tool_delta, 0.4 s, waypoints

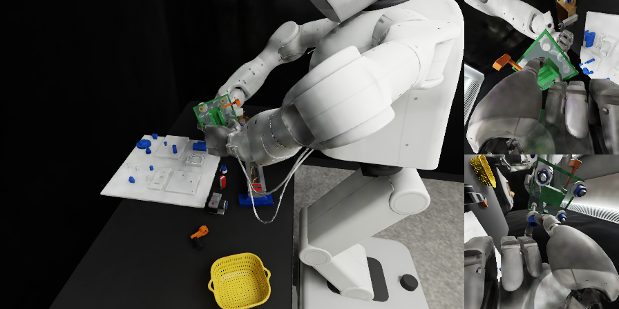R -72 523 847, 18 -14 -97, 69 -68 23, 15, tips -42 -83 195, -41 -106 195, -24 -78 97, -5 -82 91, 16 -87 80. L -35 469 752, 6 36 93, -93 35 -8, 36, tips -47 72 198, -46 119 198, -25 77 99, -5 79 94, 14 83 85. Camera 733, 0 61 79, 100 0 0

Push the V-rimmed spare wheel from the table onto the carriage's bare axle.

R499498505500498500485 L500500500500500500464t500500500i500500500l500500500
